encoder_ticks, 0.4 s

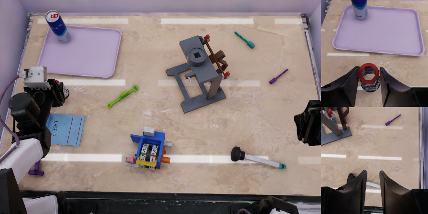R joints -20 48 70 -58 -19 -15, 227 -336 287, 82 5 -56, 6 -100 1, 22. L joints 11 80 27 39 11 3, 392 358 120, 97 3 -26, 3 -100 0, 32. Camera 1 -10 907, 37 3 -93, 2 -100 -2
1824,2595,2840,1392,1826,1882,22,2178,2960,2359,2486,2171,2085,32

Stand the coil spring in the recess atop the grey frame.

1842,2582,2814,1432,1831,1870,21,2130,2912,2389,2403,2132,2080,0
